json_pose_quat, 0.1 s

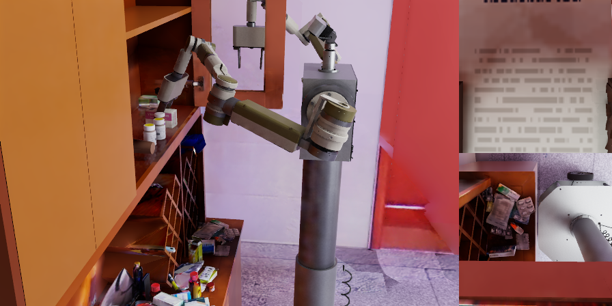R 308 -479 716, 1 -3 -100, -100 0 -1, 84. L 602 -90 595, 41 -7 -91, -17 -98 0, 43. Camera 81 1768 1139, 13 -93 -34, -99 -14 0
{"right": {"position": [0.308, -0.479, 0.716], "rotation": [0.004, 0.707, -0.707, 0.014], "gripper": 0.084}, "left": {"position": [0.602, -0.090, 0.595], "rotation": [0.017, 0.974, -0.085, 0.210], "gripper": 0.043}}

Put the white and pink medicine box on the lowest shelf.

{"left": {"gripper": 0.066}}
